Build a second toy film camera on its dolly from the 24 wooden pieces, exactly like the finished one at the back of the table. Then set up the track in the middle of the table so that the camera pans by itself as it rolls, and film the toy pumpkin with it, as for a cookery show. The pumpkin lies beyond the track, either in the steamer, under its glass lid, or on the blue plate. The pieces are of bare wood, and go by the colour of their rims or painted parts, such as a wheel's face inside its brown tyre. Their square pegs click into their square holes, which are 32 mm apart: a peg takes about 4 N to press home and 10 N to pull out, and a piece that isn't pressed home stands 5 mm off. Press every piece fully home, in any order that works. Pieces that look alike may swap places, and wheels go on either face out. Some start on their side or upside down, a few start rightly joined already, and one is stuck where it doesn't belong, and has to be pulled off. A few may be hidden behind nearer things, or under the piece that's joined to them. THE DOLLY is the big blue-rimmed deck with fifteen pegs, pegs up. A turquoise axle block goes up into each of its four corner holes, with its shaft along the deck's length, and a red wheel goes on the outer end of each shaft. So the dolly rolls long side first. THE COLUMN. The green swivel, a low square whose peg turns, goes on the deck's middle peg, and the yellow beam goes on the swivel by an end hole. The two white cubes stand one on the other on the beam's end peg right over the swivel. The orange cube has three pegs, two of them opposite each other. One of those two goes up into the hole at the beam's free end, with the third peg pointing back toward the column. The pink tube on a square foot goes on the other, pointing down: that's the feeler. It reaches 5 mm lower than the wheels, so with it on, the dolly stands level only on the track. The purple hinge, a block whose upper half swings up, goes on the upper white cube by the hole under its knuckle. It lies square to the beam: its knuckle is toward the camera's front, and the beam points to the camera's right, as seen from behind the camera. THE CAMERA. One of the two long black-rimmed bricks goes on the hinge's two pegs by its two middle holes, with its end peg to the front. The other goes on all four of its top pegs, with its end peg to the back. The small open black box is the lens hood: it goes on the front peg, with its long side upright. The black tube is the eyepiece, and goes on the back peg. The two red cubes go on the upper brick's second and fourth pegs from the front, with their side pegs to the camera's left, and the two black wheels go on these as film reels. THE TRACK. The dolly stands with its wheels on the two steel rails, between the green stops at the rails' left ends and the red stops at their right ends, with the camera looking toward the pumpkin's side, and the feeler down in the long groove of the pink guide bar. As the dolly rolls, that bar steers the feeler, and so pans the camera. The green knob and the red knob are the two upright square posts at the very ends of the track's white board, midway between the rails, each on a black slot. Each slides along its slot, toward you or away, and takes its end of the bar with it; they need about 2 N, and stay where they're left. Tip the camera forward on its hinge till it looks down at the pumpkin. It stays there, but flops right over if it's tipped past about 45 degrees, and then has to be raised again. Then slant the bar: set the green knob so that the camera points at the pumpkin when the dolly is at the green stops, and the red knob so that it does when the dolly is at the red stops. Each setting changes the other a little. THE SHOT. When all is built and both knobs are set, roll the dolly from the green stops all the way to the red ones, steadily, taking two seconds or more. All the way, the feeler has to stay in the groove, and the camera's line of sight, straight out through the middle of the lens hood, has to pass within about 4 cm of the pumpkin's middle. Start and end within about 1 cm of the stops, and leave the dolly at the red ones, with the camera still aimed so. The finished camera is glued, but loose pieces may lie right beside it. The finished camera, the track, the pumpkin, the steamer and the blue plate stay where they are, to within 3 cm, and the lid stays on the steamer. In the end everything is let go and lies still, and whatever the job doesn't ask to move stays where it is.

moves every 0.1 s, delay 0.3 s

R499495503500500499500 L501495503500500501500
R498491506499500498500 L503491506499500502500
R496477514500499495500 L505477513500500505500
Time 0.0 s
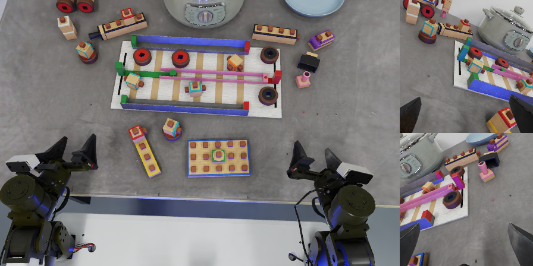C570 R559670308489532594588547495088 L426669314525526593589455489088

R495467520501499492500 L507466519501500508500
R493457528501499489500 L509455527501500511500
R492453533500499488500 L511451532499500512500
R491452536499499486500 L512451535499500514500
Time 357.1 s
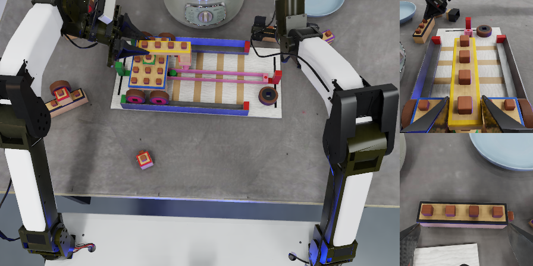C570 R551678395507572569599505485087 L465661369587549497495502400031

R511498503502503495500 L500510498496500498490
R511499503501503495500 L500508497496500498490
R511499503501503495500 L501505497496500498490
R511499503502503495500 L501504497496500498490
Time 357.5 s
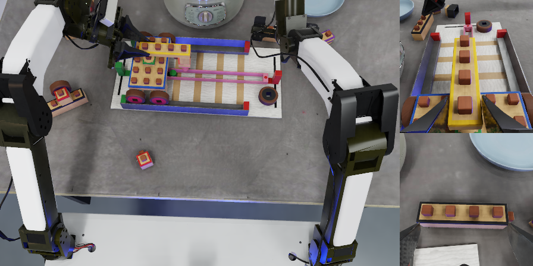C570 R551678395507572569599505485087 L465663370587550497494504400031

R511499502502503495500 L500503497495500498490
R511499503502503495500 L500503497495500498490
R511498503502503495500 L501503496495499498490
R511498503502503495500 L501502496496499498490
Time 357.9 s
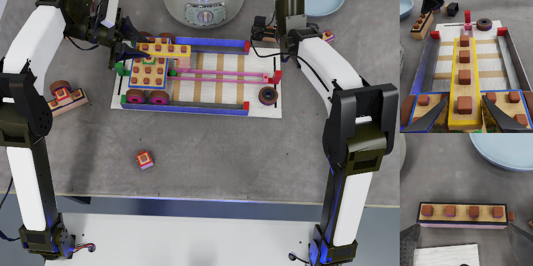C570 R551678395507572569599505485087 L465664370587550497494504400031

R511497503502503495500 L500501497496499498490
R511497503502503495500 L500499497496500497490
R511498503502503495500 L501499497496500497490
R511498503502503495500 L501499497496500497490
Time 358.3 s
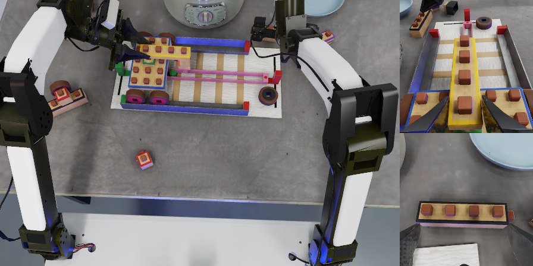C570 R551678395507572569599504485087 L465665370586550496494504400031

R511498503502503495500 L501500496495499497490
R511498503502503495500 L501500496495499497490
R511497503502503495500 L501500496495500497490
R509498502501502496500 L501499497496500497490
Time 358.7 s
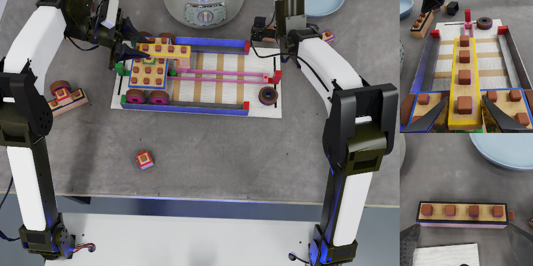C570 R551678395507572569599504485087 L465665370586550497494505400031

R505500501 L501499497496500497490
R504500501 L501501496495499497490
R504500501 L501501496495499497490
R503500501 L501500496495499497490
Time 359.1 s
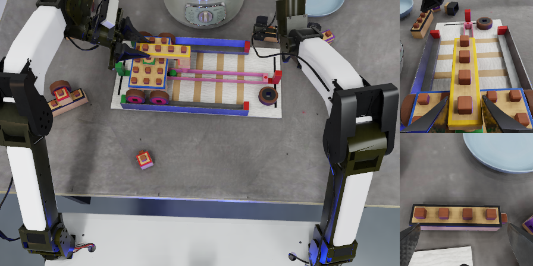C570 R553678395510571569599502484087 L465665370586550497494505400031

R503499501 L501499497496500497490
R503499501 L501499496496500497490
R503499501 L501499496496500497490
R503500501 L501499497496500497490
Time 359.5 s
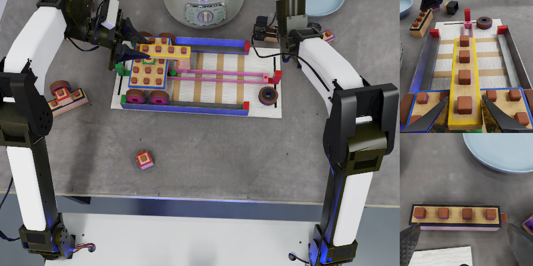C570 R553678395510571569599501484087 L465665370586550497494504400031

R503500501 L501499496495500497490
R503500500 L501499496495499497490
R502500500 L501501496495499497490
R502500500 L501501496495499497490
R502500500 L501499497496500497490
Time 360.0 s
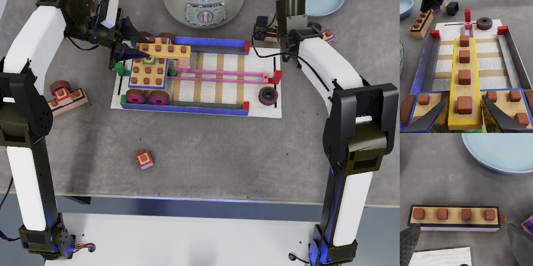C570 R553678396511571569599501484087 L465665370586550497493505400031

R502500500 L501499497496500497490
R502500500 L501499496496500497490
R502500500 L501500496495500497490
L501500496495499497490
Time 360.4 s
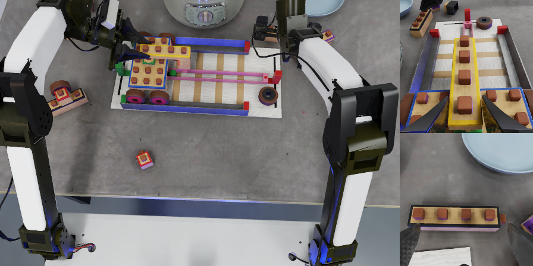C570 R554678396511571569599501484087 L465665370586550497494504400031

L501500496495499497490
L501500497495500497490
L501499497496500497490
L501500496496500497490
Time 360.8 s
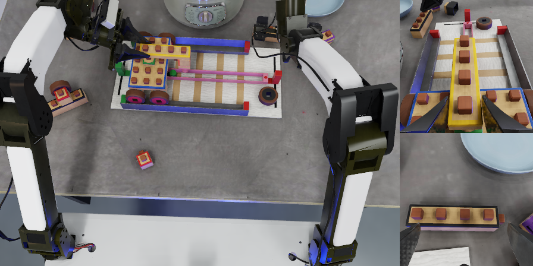C570 R554678396512571569599500483087 L465665370586550497494504400031

L501501496495499497490
L501501496495499497490
L501500496495499497490
L501499496496500497490
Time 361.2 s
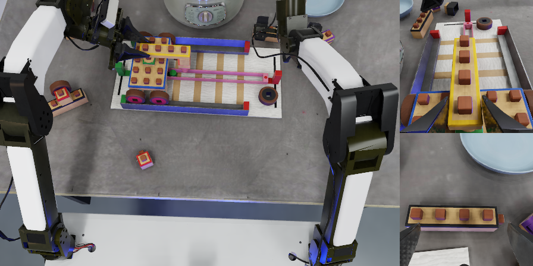C570 R554678396512571569599500483087 L465665370586550497493504400031

L501498496496500497490
L501498496496500497490
L501498497495500497490
L501498496495500497490
L502501495494501497490
L502503495493501496490
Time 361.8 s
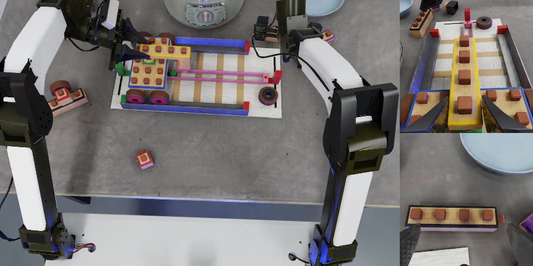C570 R554678396512571569599500483087 L465665370586550497494504400031

L502503495493501496490
L502501496494501496490
L502500496495500496490
L502500496495500496490
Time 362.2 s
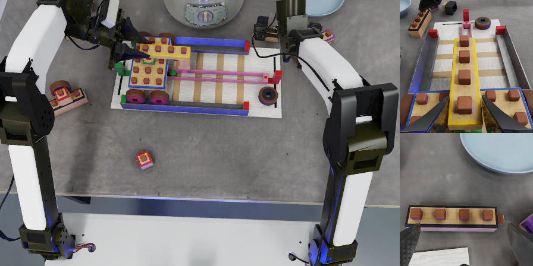C570 R554678396512571569599500483087 L465665370586550495492503400031

L502500496495500496490
L502499496495500496490
L502500496495499496490
L502500496495499496490
L501499497495499497490
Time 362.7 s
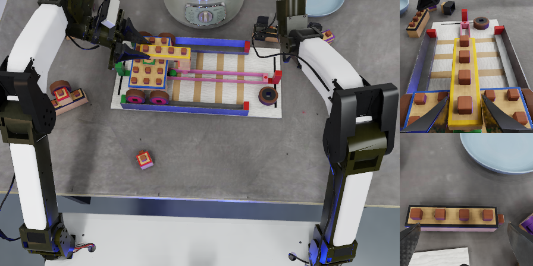C570 R554678396512571569599500483087 L465665370586550494492502400031

L501497497496500497490
L501498497496500497490
L501500496495500497490
L501500496495499497490
